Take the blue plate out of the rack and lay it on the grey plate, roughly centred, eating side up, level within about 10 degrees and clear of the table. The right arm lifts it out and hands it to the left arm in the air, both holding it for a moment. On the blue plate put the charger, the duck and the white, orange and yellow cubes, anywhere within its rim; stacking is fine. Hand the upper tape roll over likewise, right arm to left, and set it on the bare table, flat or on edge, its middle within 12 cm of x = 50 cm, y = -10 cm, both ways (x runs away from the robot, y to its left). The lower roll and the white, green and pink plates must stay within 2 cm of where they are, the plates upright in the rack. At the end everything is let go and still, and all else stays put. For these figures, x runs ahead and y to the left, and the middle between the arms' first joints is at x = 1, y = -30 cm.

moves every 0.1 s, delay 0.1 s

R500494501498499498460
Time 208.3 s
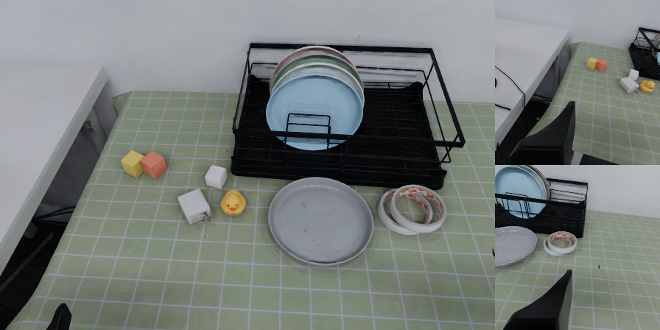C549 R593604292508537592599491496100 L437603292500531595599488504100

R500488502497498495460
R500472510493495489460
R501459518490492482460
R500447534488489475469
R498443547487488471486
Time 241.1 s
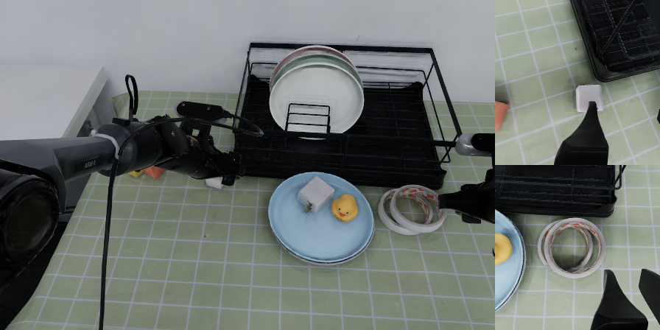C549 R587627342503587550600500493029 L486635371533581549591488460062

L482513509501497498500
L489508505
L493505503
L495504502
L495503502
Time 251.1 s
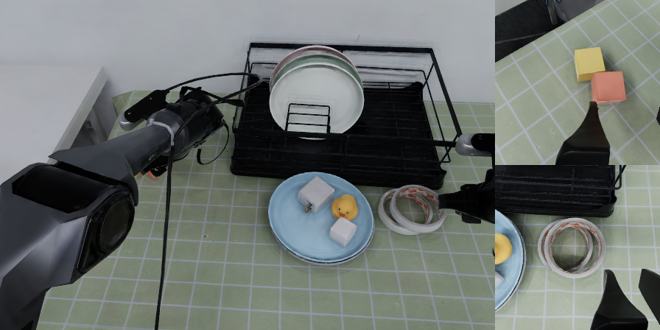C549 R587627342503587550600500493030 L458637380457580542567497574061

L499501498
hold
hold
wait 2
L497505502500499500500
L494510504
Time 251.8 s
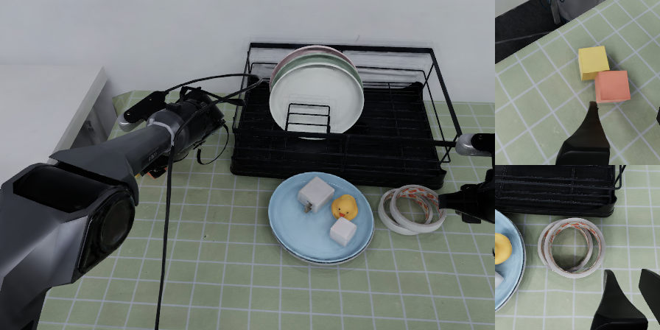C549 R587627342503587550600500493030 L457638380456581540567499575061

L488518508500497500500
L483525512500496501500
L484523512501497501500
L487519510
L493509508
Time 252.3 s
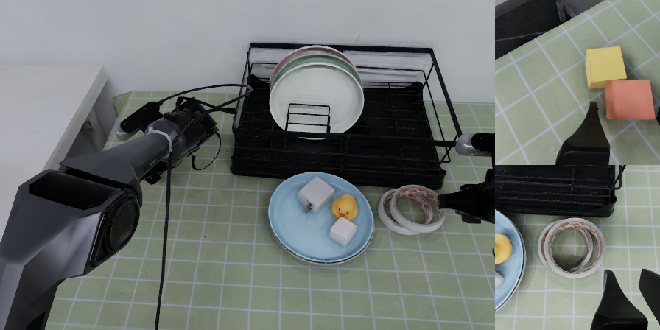C549 R587627342503587550600500493030 L452647382454581536563502577061

L498501507
L501497506502500500460
L501497506502500500460
L501497505502501500460
L501499502501501500469
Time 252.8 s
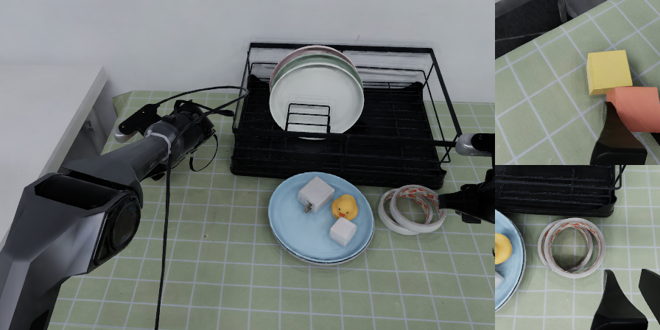C549 R587627342503587550600500493030 L451648383453581536562501578032

L501499501501501500469
L500499501501501500469
L501495500
L503491499
L505481497
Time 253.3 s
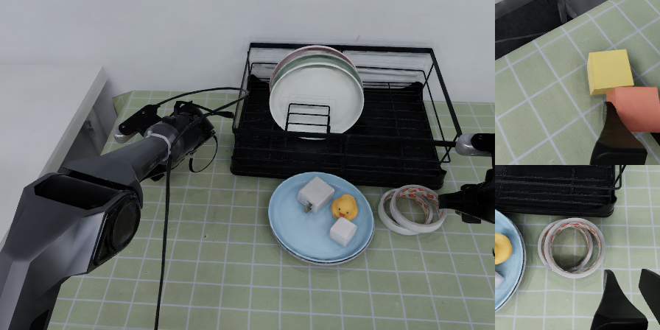C549 R587627342503587550600500493030 L450648383453580536563501578032

L507472495501502499490
L510466488500508500490
L512465481499513500490
L521471474498522501490
L528475470499529501490
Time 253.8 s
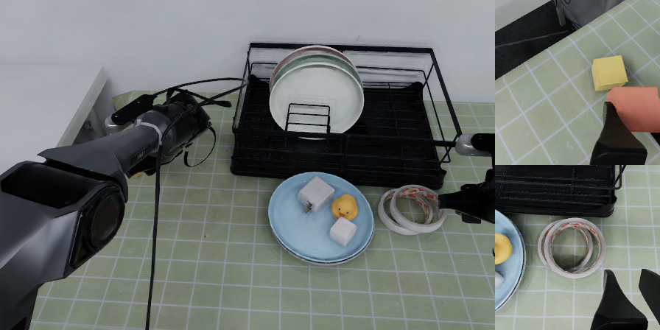C549 R587627342503587550600500493030 L451638378456581539568503573032

L537479468499535501490
L545480468499538501490
L553480473499538501490
L558481476499537501490
L563484480499535501490
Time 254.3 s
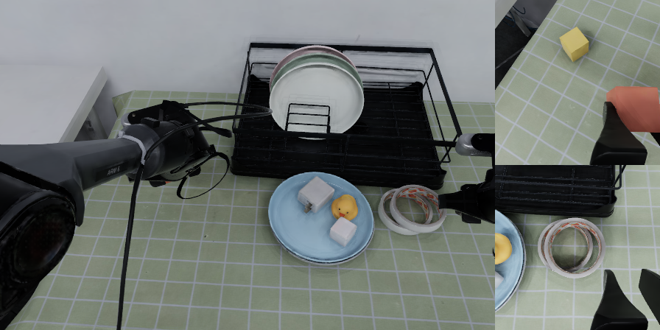C549 R587627342503587550600500493030 L466630366477582552594506533032

L565487482499534500490
L566490483499533500490
L566492482498533500490
L565494481498533500490
L564493482499533499490
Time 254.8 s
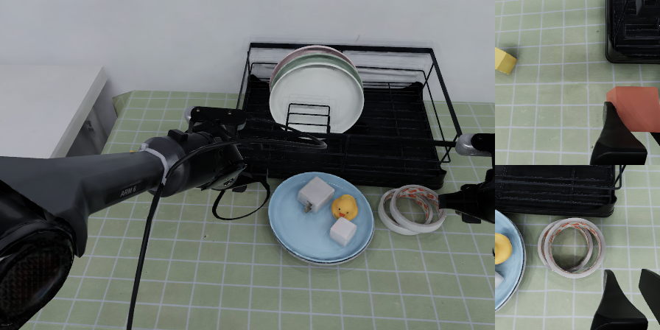C549 R587627342503587550600500493030 L491627359501584555598509485032

L560495482499533499490
L555497481499532499490
L546502482499528499490
L538507484499524499490
L528512489500517498490
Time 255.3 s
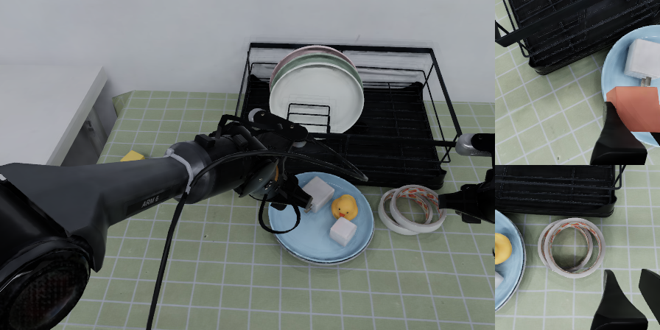C549 R587627342503587550600500493030 L512627352522586546582509444032

L520515493500512498490
L513518497500506498490
L508522497500503499490
L506524498
L506524499
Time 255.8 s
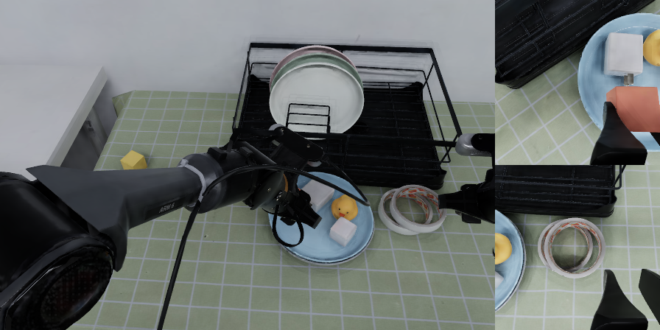C549 R587627342503587550600500493030 L517634350529586542574508434032

L505521499
L505518499
L505513499
L505509499
L504505499
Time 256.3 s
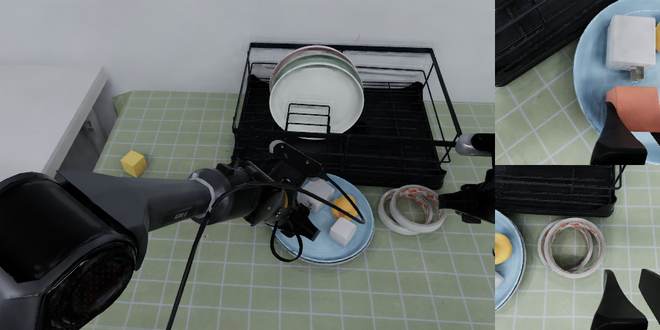C549 R587627342503587550600500493030 L517642350529586542574508434032

L504503499
L504502499
L504502499
L504502499
L504501499
L503501499
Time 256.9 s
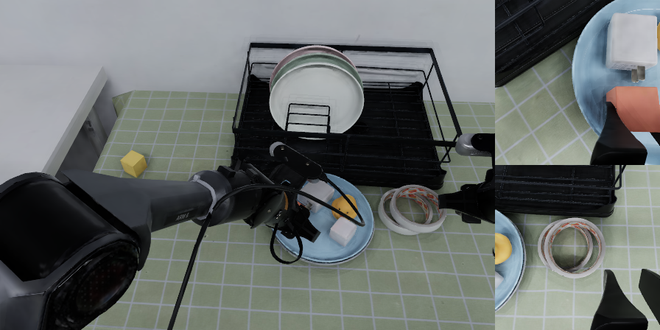C549 R587627342503587550600500493030 L517643350529586543574508434032

L502501499
hold
hold
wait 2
L500500500500500500514
L500500500500500500514
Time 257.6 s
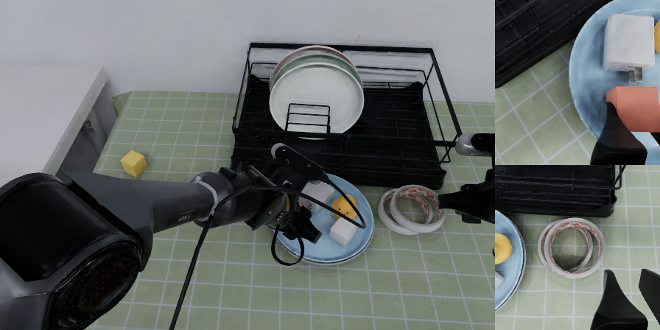C549 R587627342503587550600500493030 L518643349530585543574508433032

L500499500500500500512
hold
L500495499
L500490499
L498476500
L497463501
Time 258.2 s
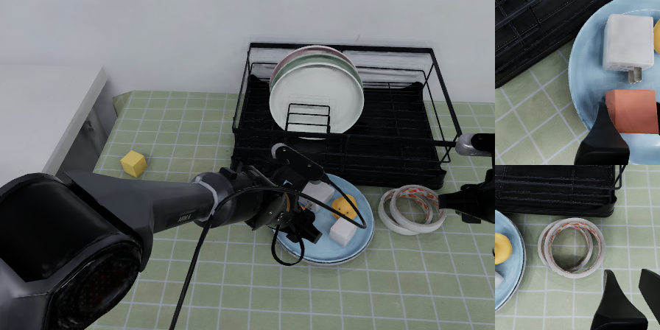C549 R587627342503587550600500493030 L518642349530586543574508433045

L489453507501499500515
L483449514502498499515
L470454523502496499507
L460460528502495500500
L452466530502495500500
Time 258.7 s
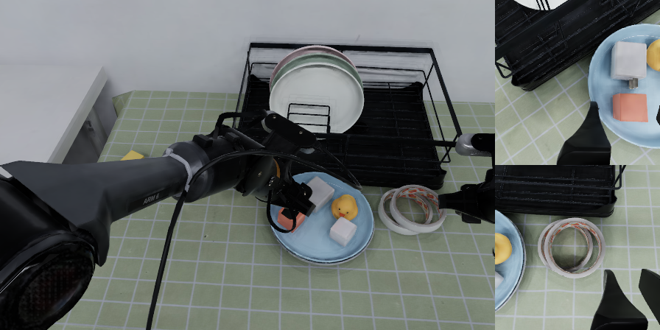C549 R587627342503587550600500493030 L513627353529585544575508435060

L449469529502496500500
L448473529502497500500
L447475528501497500500
L446481526501497500500
L445485524500497501500
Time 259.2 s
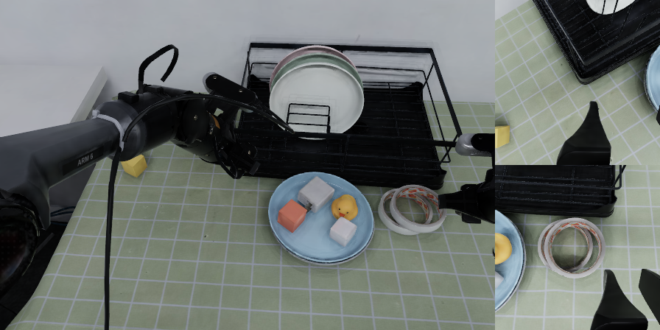C549 R587627342503587550600500493030 L491619366526584548579510440060

L444492523
L445498523498498500500
L446509521497499500500
L447517519495499500500
L448523516494499499500
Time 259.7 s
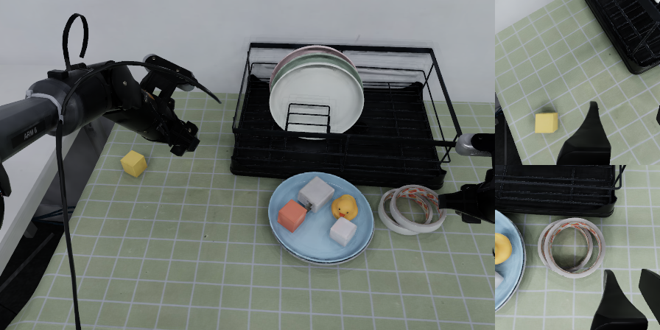C549 R587627342503587550600500493030 L468618376523585548582510443060

L450526515494500498500
L451529512495500498500
L453531510495500497500
L458529508496500497500
L463526506496501497500
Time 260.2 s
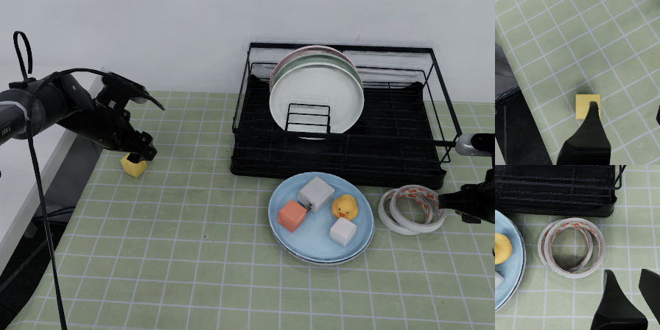C549 R587627342503587550600500493030 L447632382523587543583505444060

L475517504497501497500
L484510502498501497500
L493503501
L498499500
L500497500
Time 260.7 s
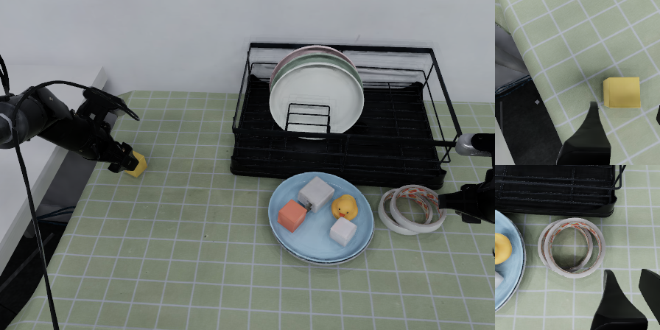C549 R587627342503587550600500493030 L438639384524588540583502445060

L500496500
L500496500
L500497499
L500498499
hold
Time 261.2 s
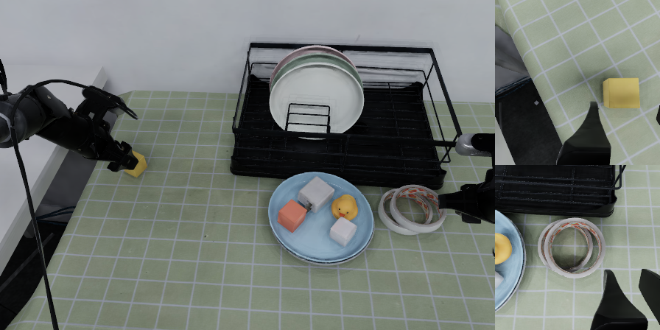C549 R587627342503587550600500493030 L438639384526588540583501444060

hold
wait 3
L502504502
L504509505
L508518509500499500500
L511526513
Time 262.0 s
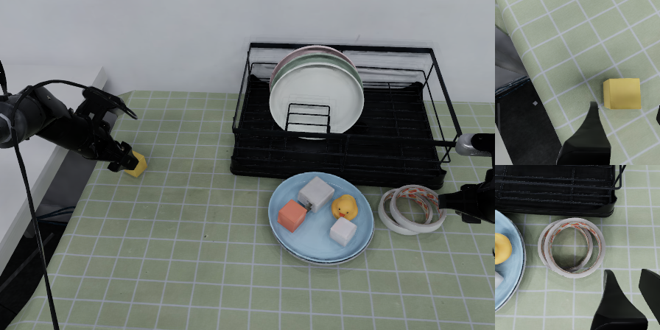C549 R587627342503587550600500493030 L438640384526588539583500444060

L511525513501498500500
L510520512
L506510508502498500500
L503503507502498500500
L502499505502498500460
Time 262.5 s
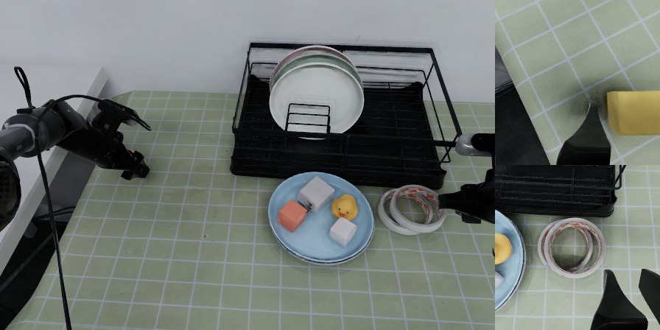C549 R587627342503587550600500493030 L441649387526589538583499444060

L502498504502499500460
L502499503502499500460
L502499503502499500470
L501499502501499500470
L501500500500500500470
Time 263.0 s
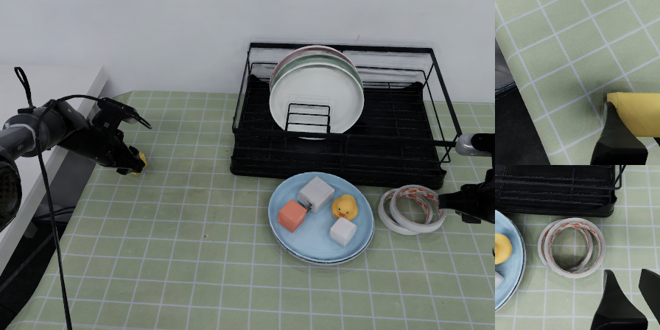C549 R587627342503587550600500493030 L441648388526588540584500446031

L502496498
L503491497
L516486490
L527479484500502501490
L546478475501503502490
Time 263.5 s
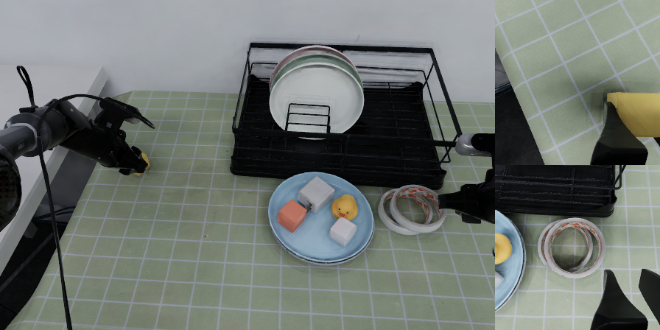C549 R587627342503587550600500493030 L444647386527588540584499446031

L559479469502504502490
L568477464502504502490
L570475462502504502490
L569469462502503502490
L567466462503503502490
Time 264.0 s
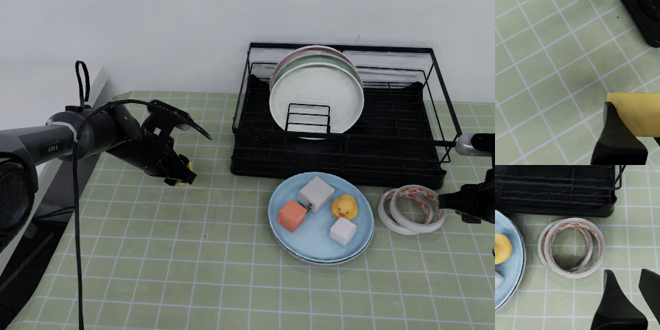C549 R587627342503587550600500493030 L471638371527588538581501441031

L567466462503503502490
L567469462502503502490
L568479462502503502490
L568489460501503502490
L567505460501503502490
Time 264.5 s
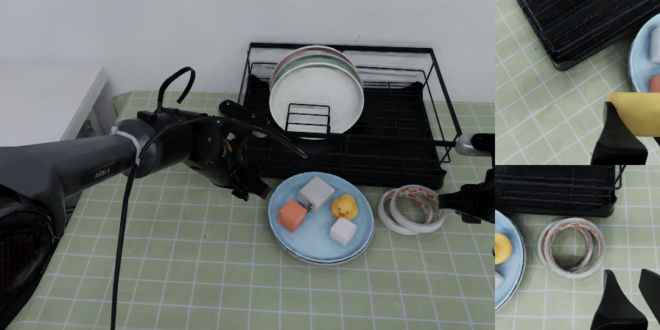C549 R587627342503587550600500493030 L501627355527588539577504437031

L565515462501503502490
L554527471
L544537479501502501490
L527537490
L515533498
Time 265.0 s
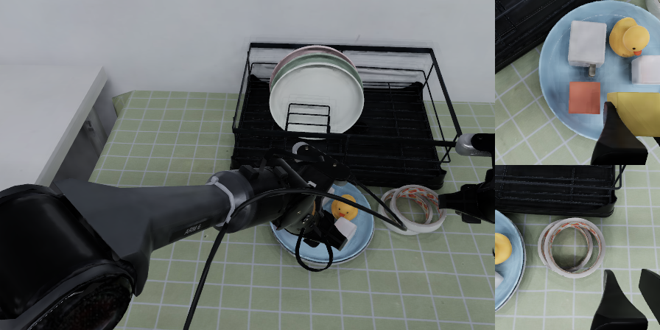C549 R587627342503587550600500493030 L525637340527589537574506433031

L506521504
L503512505
L501505504
L500502503
L500501503
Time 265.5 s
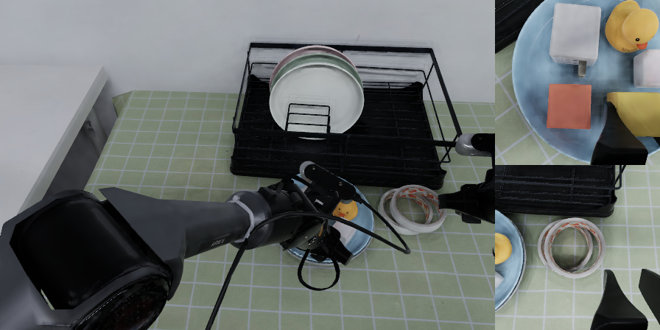C549 R587627342503587550600500493030 L527644339527588538575506434031

L500501502
L499501502
L499501502
L500501502
hold
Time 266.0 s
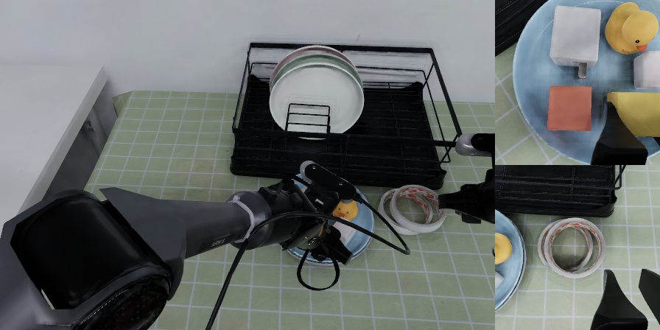C549 R587627342503587550600500493030 L528644340527588539574506434031

hold
hold
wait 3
L500499501501500500514
L500499500501500500514
L500499500500500500511
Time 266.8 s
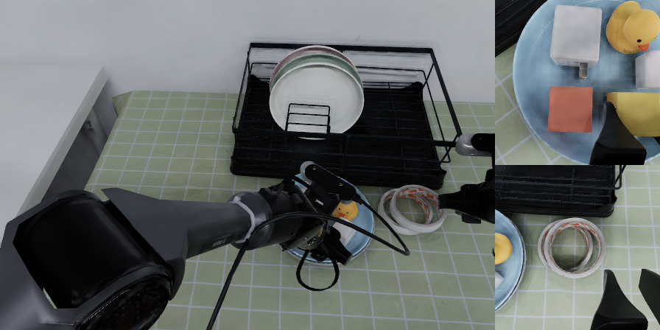C549 R587627342503587550600500493030 L527645340527588539574507433038

hold
R497501501 L500494498
R494502503 L499489499
R485505506499500500500 L497475498499498500500
R476507510 L495462498498497499500
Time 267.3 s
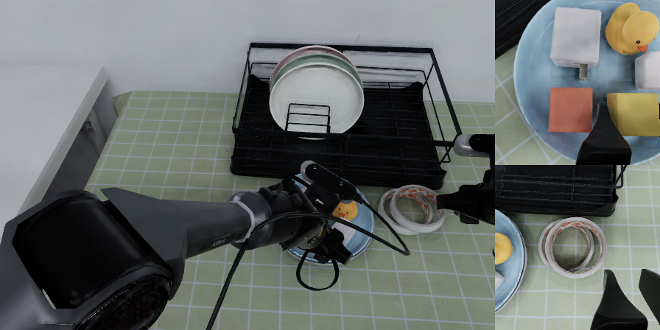C549 R586628342503587549600500493030 L527644340527588539574507433044

R466508514 L487453495494490495486
R460510516 L480452492489484492486
R462510515 L469460486482474487494
R466508514 L461469481475467484500
R477505510 L461479477470463481500
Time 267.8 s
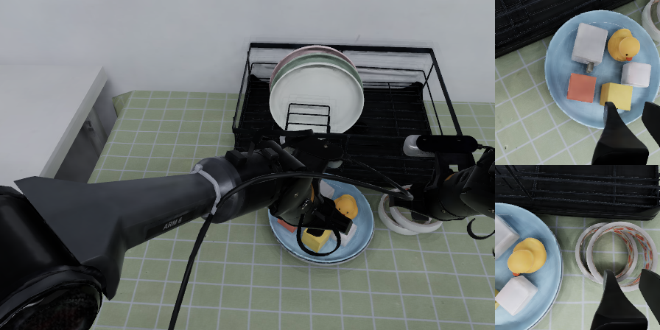C549 R570632347502587549600501495030 L522626338529589535586492449030

R486503508501502499500 L466485475467461479500
R495501505 L475491477465461478500
R499499503 L482495479463461477500
R502498502 L490496484462462476500
R502498502 L495496487462463475500
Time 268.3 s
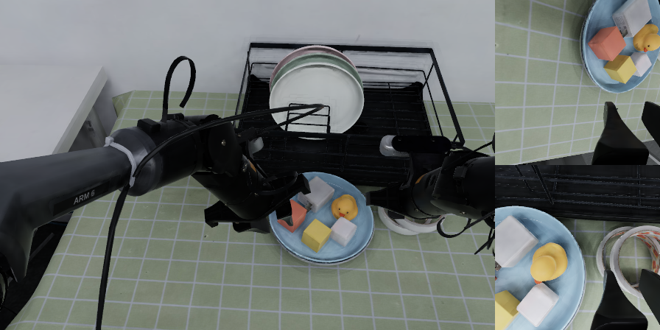C549 R564634349502587550600501495030 L510622330542589514589456513030

R502498502 L499490493463464473500
R503498502 L501487496463465472500
R502498502 L500478502465466470500
R501499501 L499470504467468468500
L498464507472472469500
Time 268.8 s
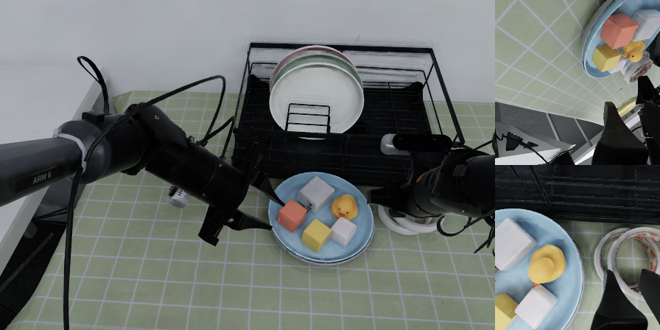C549 R565634349503586550600500494030 L510616331569572506545450574030

L497460509477475471500
L498465506485483478500
L499471503490489484500
L500482498494495490500
L501488495496499494500
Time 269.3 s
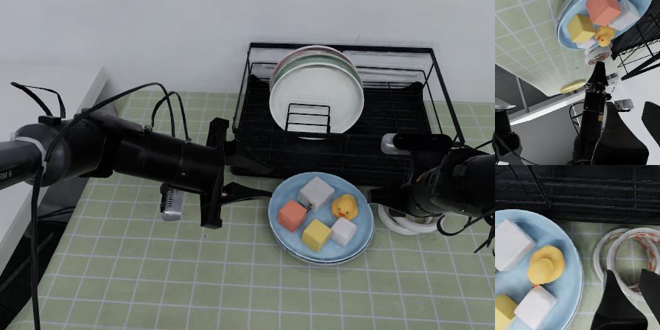C549 R565633349503586550600500493030 L509605335584552515506463593030

L502492494498500496500
L502493494498501497500
L502493494499501497500
L502494495499501497500
L501495495
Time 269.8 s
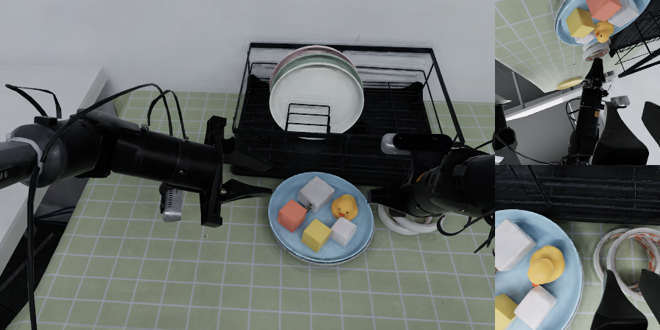C549 R565633349503586550600500493030 L509603335585550515504465593030

L501497497
L500498499
hold
hold
hold
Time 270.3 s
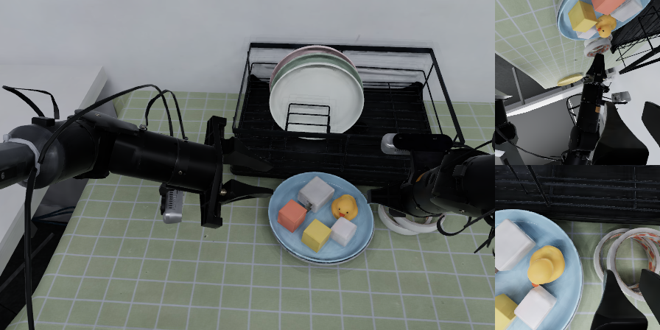C549 R565634349503586550600500493030 L509602334586548514504465594030

R500504503
R500509506
R499517511499500499500
R498523515
R498521514
R498516512500500500500
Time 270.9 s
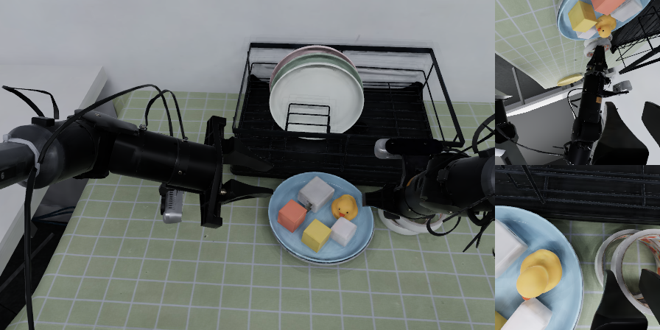C549 R565640352506587548600497493030 L509602334586548514504465594030

R498508508
R499503505
R499500503
R499499502
R499499502501500501470
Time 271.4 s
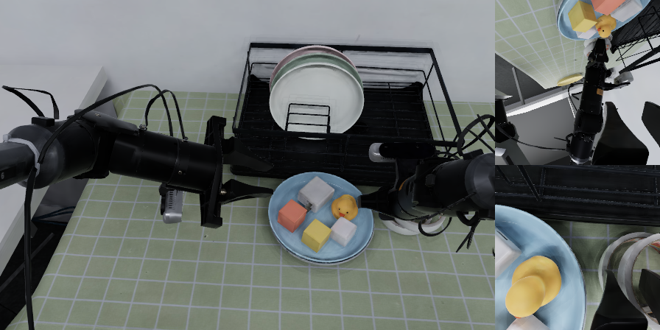C549 R565643354506587548600496493030 L509602334586548514504465594030

R499499502501500501470
R499499502500500501485
R500499501500499501490
R500499500500500501490
R500499500500500500490
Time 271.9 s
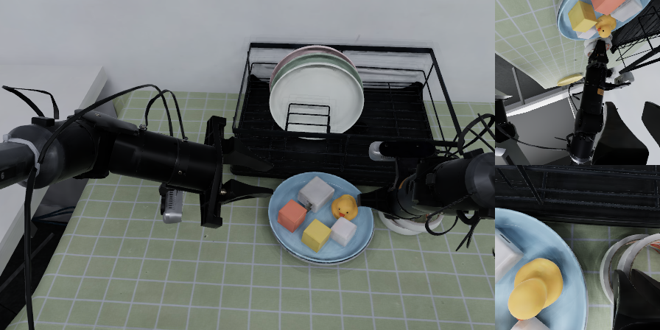C549 R565643355505587549600498493011 L509602334586548514504465594030

R500496499
R501493499
R499486499500500501490
R498479500499501502490
R495474501498503505490
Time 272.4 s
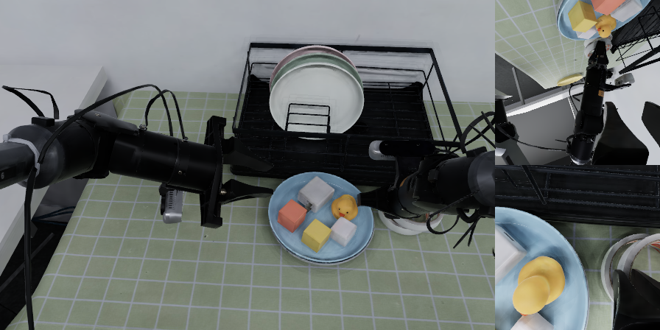C549 R564642355504588548600499494011 L509602334586548514504465594030

R494474501496505507490
R490478499493508510490
R486480498491509513490
R480479498487512518490
R475476498486514523490
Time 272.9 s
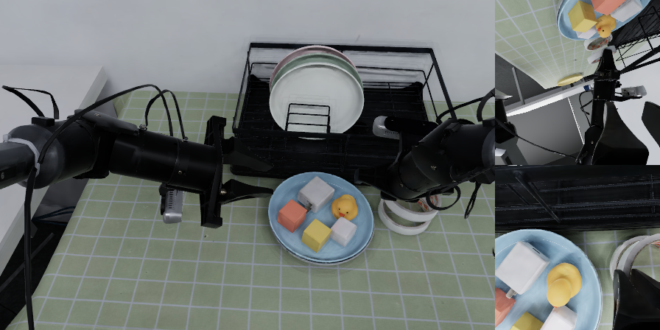C549 R560634355497591541598511483011 L509602334586548514504465594030

R468472498482517529490
R464470497479519532490
R458468496476521536490
R455467495474522539490
R454466495473524540490
